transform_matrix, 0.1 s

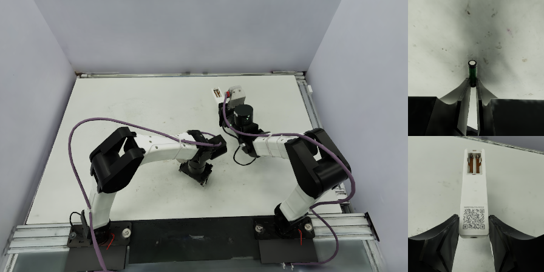R 420 -137 128, 93 25 -26, 27 -96 1, 36. L 175 -37 15, 6 9 -99, 80 -60 0, 9. Camera -185 -26 867, 55 -2 -83, -4 -100 1
right matrix: 0.243 0.265 0.933 0.420 0.080 -0.964 0.253 -0.137 0.967 0.013 -0.255 0.128; gripper: 0.036
left matrix: 0.594 0.802 0.064 0.175 0.797 -0.598 0.091 -0.037 0.111 -0.003 -0.994 0.015; gripper: 0.009

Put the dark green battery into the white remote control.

right gripper: 0.000
left matrix: 0.597 0.800 0.064 0.175 0.795 -0.600 0.085 -0.037 0.106 0.001 -0.994 0.041; gripper: 0.000
